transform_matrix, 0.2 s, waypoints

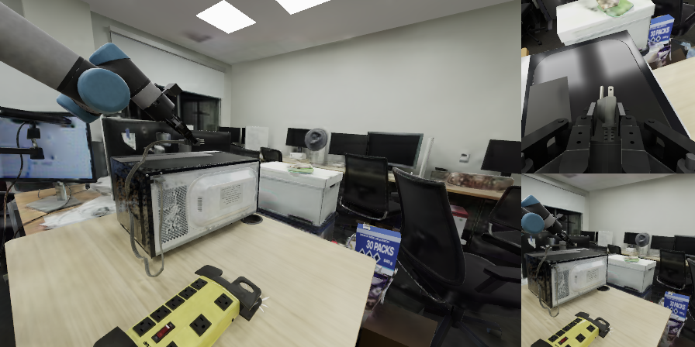R 626 49 331, 71 -14 -68, -31 -94 -13, 21. Camera 223 -531 376, 80 56 -22, 59 -81 6
matrix: 0.627 -0.309 0.715 0.626 -0.304 -0.942 -0.142 0.049 0.717 -0.128 -0.685 0.331; gripper: 0.021

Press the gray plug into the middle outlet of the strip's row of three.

matrix: 0.396 -0.614 0.683 0.576 -0.769 -0.628 -0.119 -0.050 0.502 -0.478 -0.720 0.342; gripper: 0.000
